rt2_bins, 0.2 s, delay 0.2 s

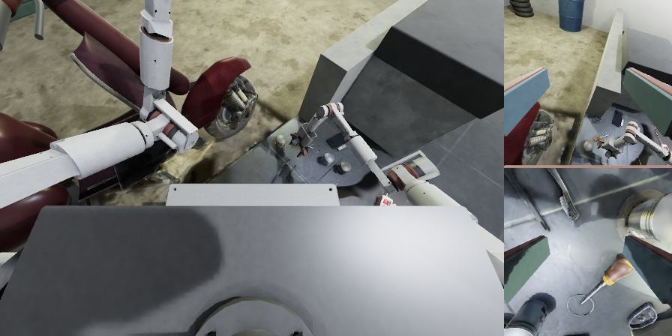R 575 -240 76, -3 13 -99, 91 42 3, 77. L 721 -57 766, 70 -57 -44, -55 -82 18, 78. Base. Camera 117 1 947, 37 0 -93, 0 -100 0

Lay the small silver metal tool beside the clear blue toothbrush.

0 156 115 122 134 130 75 1 128 128 128 128 128 128 0 128 128 128
